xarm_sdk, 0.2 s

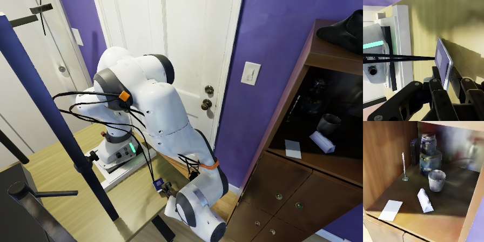R 323 -6 47, -86 8 -50, 50 -4 -87, 21. Camera 661 -224 811, -53 52 -67, 70 71 0
arm.set_servo_cartesian([323.3, -6.0, 47.2, -120.1, -0.1, 85.1])
arm.set_gripper_position(200)

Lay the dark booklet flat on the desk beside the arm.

arm.set_servo_cartesian([343.3, -7.8, 33.8, -120.1, 0.1, 85.0])
arm.set_gripper_position(196)
